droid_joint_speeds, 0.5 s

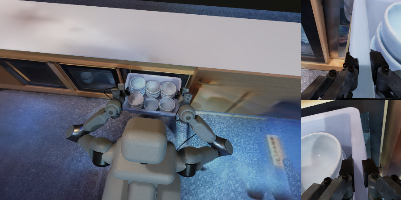R joints -27 41 5 137 121 -34 88, 502 -189 580, 82 6 -56, -3 -99 -16, 10. L joints 33 -42 -10 -139 -117 35 -88, 495 192 576, 84 -6 -54, 4 -99 17, 12. Camera -98 -24 1544, 46 3 -89, 10 -99 2

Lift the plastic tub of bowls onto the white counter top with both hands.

[1.25, -0.41, -0.66, -0.08, 0.75, 0.38, 0.00, 1.00, -1.38, 0.50, 0.77, 0.08, -0.82, -0.44, -0.01, 1.00]
